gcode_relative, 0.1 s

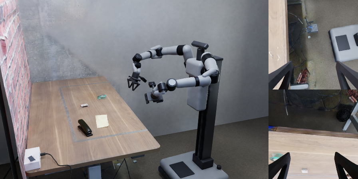R 540 -194 108, 34 2 -94, -7 100 0, 70. L 537 175 127, -11 -64 -76, -99 17 0, 71. Base. Camera 1283 1643 819, -36 -87 -34, -92 39 0

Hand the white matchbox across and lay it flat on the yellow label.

T1 G91 G1 X0.0 Y0.0 Z0.0 A0.0 B0.0 C0.0 S71.5
T2 G91 G1 X0.0 Y0.0 Z0.0 A0.0 B0.0 C0.0 S72.2
M100 (base) 5.1 0.0 0.0
